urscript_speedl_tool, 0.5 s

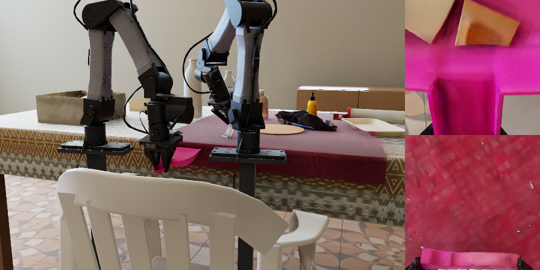R 101 206 1317, 39 89 22, 57 -4 -82, 49. L -116 306 1085, 4 99 14, 94 2 -35, 26. Camera 261, 0 19 98, 100 0 0

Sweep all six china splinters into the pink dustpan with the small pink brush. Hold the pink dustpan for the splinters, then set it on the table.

speedl(in_tool([-0.102, -0.015, -0.056, 0.05, 0.00, -0.04]), a=5) # right
rq_move(235) # right
speedl(in_tool([0.000, 0.001, 0.000, 0.00, 0.00, 0.00]), a=5) # left
rq_move(255) # left
